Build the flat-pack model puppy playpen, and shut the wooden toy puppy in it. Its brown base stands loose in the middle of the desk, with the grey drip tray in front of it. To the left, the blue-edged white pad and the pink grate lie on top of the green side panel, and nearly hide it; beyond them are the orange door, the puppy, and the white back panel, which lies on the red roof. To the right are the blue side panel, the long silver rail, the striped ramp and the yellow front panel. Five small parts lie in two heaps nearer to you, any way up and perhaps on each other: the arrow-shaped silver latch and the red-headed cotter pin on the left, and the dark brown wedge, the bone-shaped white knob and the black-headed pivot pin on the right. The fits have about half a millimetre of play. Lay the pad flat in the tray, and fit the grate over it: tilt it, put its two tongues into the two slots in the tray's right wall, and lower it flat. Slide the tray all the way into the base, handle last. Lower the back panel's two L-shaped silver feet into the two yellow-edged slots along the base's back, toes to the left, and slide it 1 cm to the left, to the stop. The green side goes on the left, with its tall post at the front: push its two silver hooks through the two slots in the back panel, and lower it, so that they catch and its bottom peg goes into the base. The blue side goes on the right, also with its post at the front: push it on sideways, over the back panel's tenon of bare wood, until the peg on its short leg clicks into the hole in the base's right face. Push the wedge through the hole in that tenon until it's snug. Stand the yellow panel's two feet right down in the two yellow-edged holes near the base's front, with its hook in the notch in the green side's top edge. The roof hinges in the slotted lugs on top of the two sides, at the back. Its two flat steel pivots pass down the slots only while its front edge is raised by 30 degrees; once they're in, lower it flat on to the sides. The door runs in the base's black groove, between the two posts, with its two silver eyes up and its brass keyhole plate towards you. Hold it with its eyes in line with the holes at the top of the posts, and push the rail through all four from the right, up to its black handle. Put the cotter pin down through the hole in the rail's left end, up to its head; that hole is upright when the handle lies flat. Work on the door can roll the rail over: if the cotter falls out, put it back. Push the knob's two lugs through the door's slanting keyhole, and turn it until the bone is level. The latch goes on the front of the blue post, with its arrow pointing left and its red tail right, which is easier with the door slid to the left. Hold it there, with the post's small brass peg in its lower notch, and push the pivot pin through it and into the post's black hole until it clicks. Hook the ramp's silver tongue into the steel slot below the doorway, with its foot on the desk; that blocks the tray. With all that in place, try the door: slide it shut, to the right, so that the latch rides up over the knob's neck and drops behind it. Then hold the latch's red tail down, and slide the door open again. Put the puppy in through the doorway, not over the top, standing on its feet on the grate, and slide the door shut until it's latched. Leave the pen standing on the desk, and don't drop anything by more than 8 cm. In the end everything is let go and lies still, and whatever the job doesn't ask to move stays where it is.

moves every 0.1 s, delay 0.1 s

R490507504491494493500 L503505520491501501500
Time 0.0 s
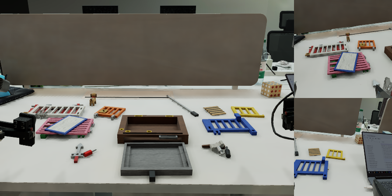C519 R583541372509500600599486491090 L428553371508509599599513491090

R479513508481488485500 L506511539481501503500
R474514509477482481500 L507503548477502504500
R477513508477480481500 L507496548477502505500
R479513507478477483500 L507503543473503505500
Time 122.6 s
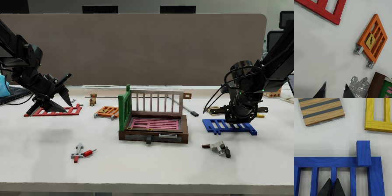C519 R568584436502576565600498500006 L435574434543576549572439532021

L471495518528506527500
L470495518527505528500
L467495519526503530500
L465494520525502530500
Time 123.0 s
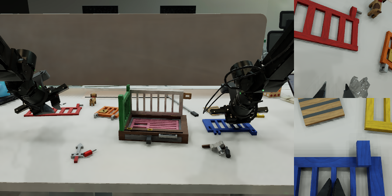C519 R568584436502576565600498500006 L424577438520570569592463511021

L458494522523501531505
L453498523521500531505
L470498515513500520500
L490494508507501508500
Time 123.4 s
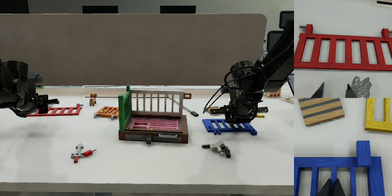C519 R568584436502576565600498500006 L407580444495556583600498507025

L503490506505502501500
L504493504503502499500
L503495503
L504496502
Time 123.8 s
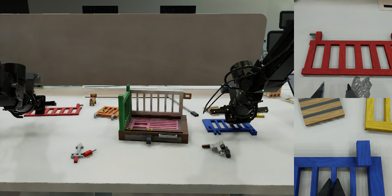C519 R568584436502576565600498500006 L405579445492552585600503507025

L504496502
L502496502
L501497501
L500497501
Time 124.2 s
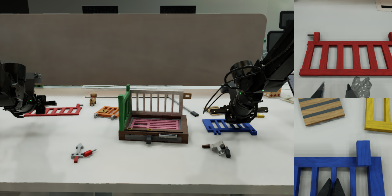C519 R568584436502576565600498500006 L406578445494552585600502506025

L500498501
L500498501
hold
hold
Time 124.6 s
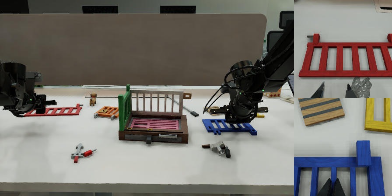C519 R568584436502576565600498500006 L406578445494551586600502506025

hold
R499487499500501501495
R497473498499501503495
R490463493495506514495
R484459490493511524495
R481470485488515531495
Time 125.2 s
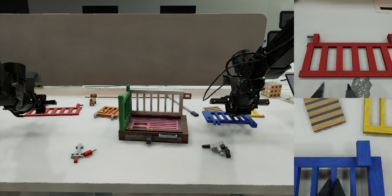C519 R567577436500578562600503497006 L406578445494551586600502506025

R482478484485517532495
R483483485483519532495
R483484487483519531495
R484487488481519530495
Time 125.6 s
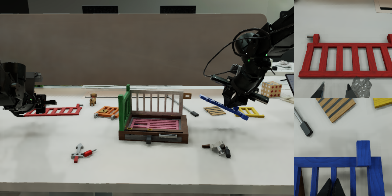C519 R560568430478585549587539471006 L406578445494551586600502506025

R485491488479520530495
R485494487478520529495
R484494487477520528495
R484495488476520526495
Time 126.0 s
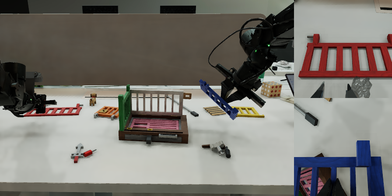C519 R556567426462585536564553444006 L406578445494551586600502506025

R484496488475520525495
R484497488474519525495
R484498488473519524495
R484500488472519523495
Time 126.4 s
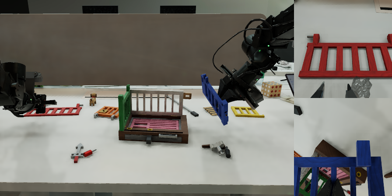C519 R550567421443579521527542414006 L406578445494551586600502506025

R483501488472519522495
R482503488474517520495
R482504488476514518495
R483506491481510514495
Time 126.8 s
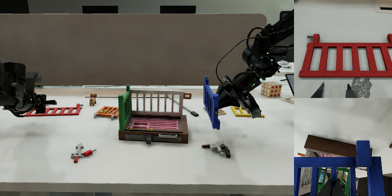C519 R545568416429570511499515401006 L406578445494551586600502506025

R482506493486508510495
R482505496492504506495
R483504499496502504495
R484503501499501503495
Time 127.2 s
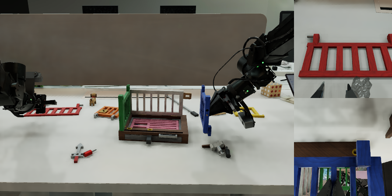C519 R540571413425565507490499401006 L406578445494551586600502506025

R484504500499500503495
R489502500
R494499499
R497498498
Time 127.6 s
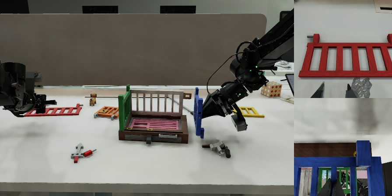C519 R535574414424565507490499401006 L406578445494551586600502506025

R498497498
R498497498
R498497498
R498497499
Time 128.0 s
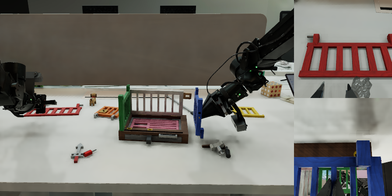C519 R535573414424564507489499401006 L406578445494551586600502506025

R499498499
hold
hold
hold
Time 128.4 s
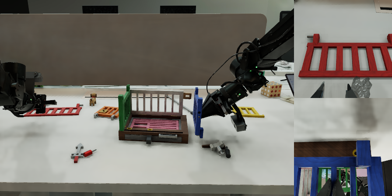C519 R534573414423563507489498401006 L406578445494551586600502506025

R499499500
R497499501501501499495
R496498502
R496498503502500498495
R498500503
R500500503
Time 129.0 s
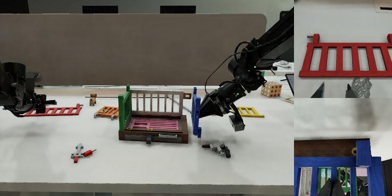C519 R533573413423563507489497401006 L406578445494551586600502506025

R501500502
R501500502
R501500502
R501500502
hold
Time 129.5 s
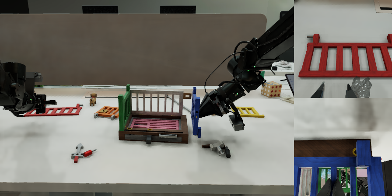C519 R533573414423564507489498401006 L406578445494551586600502506025

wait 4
R500500501
R499499501
R498499501
R498500501
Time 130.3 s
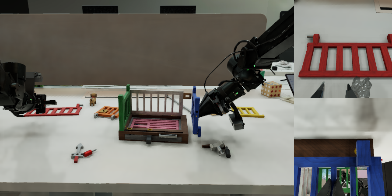C519 R533573414424564508489499401006 L406578445494551586600502506025

R498501501
hold
R499502500
R499502499
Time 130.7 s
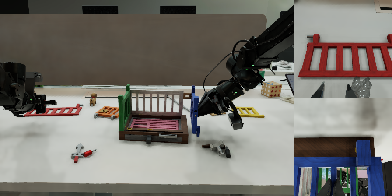C519 R532572414424564508489499401006 L406578445494551586600502506025

R498501499
R498501499
R499500501
R499500501
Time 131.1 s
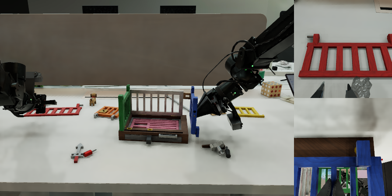C519 R532573414424564508489499401006 L406578445494551586600502506025

R499501501
R497501500
R495501501
R493501501
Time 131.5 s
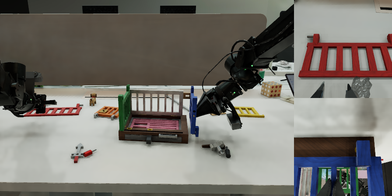C519 R531572414424565508489499401006 L406578445494551586600502506025

R493501501
R493500502
R493500502
R493501502
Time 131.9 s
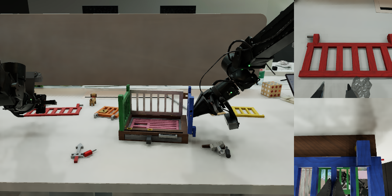C519 R529572414424565508488499401006 L406578445494551586600502506025

R492501502
R493501502
R492500502
R491500502
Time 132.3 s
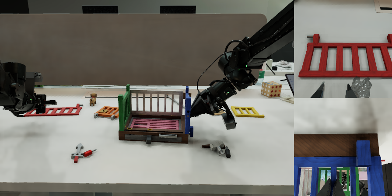C519 R527573415425566508488499401006 L406578445494551586600502506025

R491500501
R492499501
R494499501
R496500501
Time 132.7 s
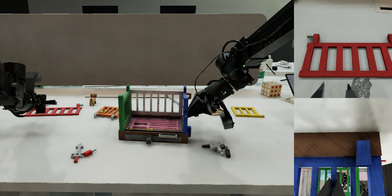C519 R526573415425566509488500401006 L406578445494551586600502506025

R496499501
R496499501
R496499501
R496499500
R497499500
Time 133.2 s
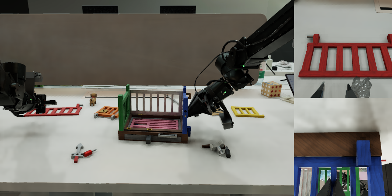C519 R526573415425566508488499401006 L406578445494551586600502506025

R497499500
R498499499
R498499499
R498499499
R498499499501499501514
R499499499501499501512
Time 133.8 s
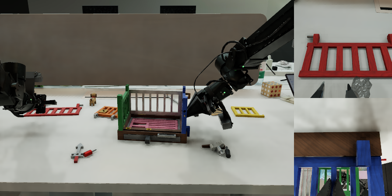C519 R525573415424565508489499401006 L406578445494551586600502506025

R501501500500500500509
R507505499498501497500
R506505499498501497500
R505504500499501497500
